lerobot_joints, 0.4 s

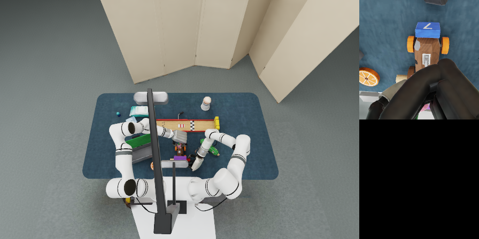R joints 49 -96 39 -70 -61 -74 -197, 204 -74 36, 45 42 -78, -87 1 -50, 22, tips -17 96 117, -34 121 143, -32 80 87, -42 81 67, -56 83 55. L joints -91 -83 13 -73 124 46 -35, 292 -10 118, -34 12 -93, -5 -99 -11, 27, tips -4 95 118, 13 124 145, 18 80 84, 35 78 77, 50 82 63. Camera -43 -29 1260, 43 1 -90, -2 -100 -2
{"right_j1.pos": 48.8, "right_j2.pos": -95.7, "right_j3.pos": 39.2, "right_j4.pos": -69.5, "right_j5.pos": -60.9, "right_j6.pos": -73.9, "right_j7.pos": -196.8, "right_grip.pos": 22, "right_thumb_x.pos": -16.9, "right_thumb_y.pos": 96.5, "right_thumb_z.pos": 116.6, "right_index_x.pos": -34.3, "right_index_y.pos": 121.4, "right_index_z.pos": 143.1, "right_middle_x.pos": -32.1, "right_middle_y.pos": 80.3, "right_middle_z.pos": 86.8, "right_ring_x.pos": -42.3, "right_ring_y.pos": 81.3, "right_ring_z.pos": 67.0, "right_little_x.pos": -56.3, "right_little_y.pos": 83.5, "right_little_z.pos": 54.5, "left_j1.pos": -90.7, "left_j2.pos": -82.7, "left_j3.pos": 12.6, "left_j4.pos": -73.1, "left_j5.pos": 123.7, "left_j6.pos": 45.7, "left_j7.pos": -34.9, "left_grip.pos": 26, "left_thumb_x.pos": -3.8, "left_thumb_y.pos": 95.0, "left_thumb_z.pos": 117.9, "left_index_x.pos": 13.1, "left_index_y.pos": 124.2, "left_index_z.pos": 145.0, "left_middle_x.pos": 18.2, "left_middle_y.pos": 80.2, "left_middle_z.pos": 84.3, "left_ring_x.pos": 35.1, "left_ring_y.pos": 78.4, "left_ring_z.pos": 76.8, "left_little_x.pos": 50.1, "left_little_y.pos": 82.4, "left_little_z.pos": 63.2}

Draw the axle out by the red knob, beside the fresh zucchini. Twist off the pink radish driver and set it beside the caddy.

{"right_j1.pos": 48.8, "right_j2.pos": -95.7, "right_j3.pos": 39.2, "right_j4.pos": -69.5, "right_j5.pos": -60.9, "right_j6.pos": -73.9, "right_j7.pos": -196.8, "right_grip.pos": 5, "right_thumb_x.pos": -17.0, "right_thumb_y.pos": 96.3, "right_thumb_z.pos": 116.9, "right_index_x.pos": -34.3, "right_index_y.pos": 121.4, "right_index_z.pos": 143.1, "right_middle_x.pos": -32.1, "right_middle_y.pos": 80.3, "right_middle_z.pos": 86.7, "right_ring_x.pos": -42.3, "right_ring_y.pos": 81.3, "right_ring_z.pos": 67.0, "right_little_x.pos": -56.3, "right_little_y.pos": 83.5, "right_little_z.pos": 54.5, "left_j1.pos": -79.9, "left_j2.pos": -58.8, "left_j3.pos": 13.1, "left_j4.pos": -104.3, "left_j5.pos": 118.0, "left_j6.pos": 41.2, "left_j7.pos": -17.0, "left_grip.pos": 9, "left_thumb_x.pos": -3.7, "left_thumb_y.pos": 94.7, "left_thumb_z.pos": 118.5, "left_index_x.pos": 13.1, "left_index_y.pos": 124.0, "left_index_z.pos": 145.0, "left_middle_x.pos": 18.2, "left_middle_y.pos": 80.2, "left_middle_z.pos": 84.3, "left_ring_x.pos": 35.1, "left_ring_y.pos": 78.4, "left_ring_z.pos": 76.8, "left_little_x.pos": 50.1, "left_little_y.pos": 82.4, "left_little_z.pos": 63.2}
